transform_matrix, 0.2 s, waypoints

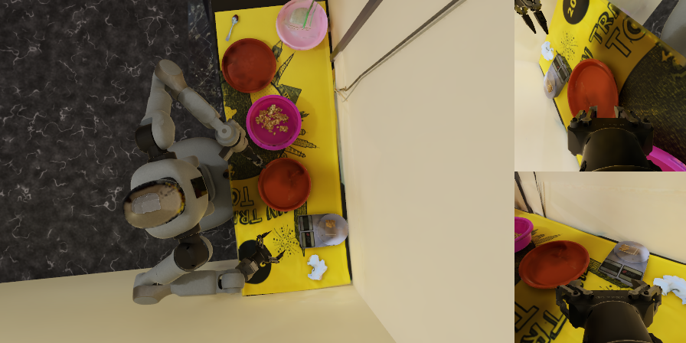R 299 -342 130, 78 22 -59, 29 -96 3, 102. L 333 -6 100, 31 -58 -75, -42 62 -66, 36. Camera 324 30 1994, -1 -3 -100, 95 -32 0
right matrix: 0.558 0.289 0.778 0.299 0.194 -0.957 0.217 -0.342 0.807 0.030 -0.590 0.130; gripper: 0.102
left matrix: -0.853 -0.416 0.315 0.333 -0.520 0.625 -0.583 -0.006 0.046 -0.661 -0.749 0.100; gripper: 0.036

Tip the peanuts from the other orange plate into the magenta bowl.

left matrix: -0.853 -0.415 0.317 0.335 -0.521 0.621 -0.586 -0.008 0.046 -0.664 -0.746 0.110
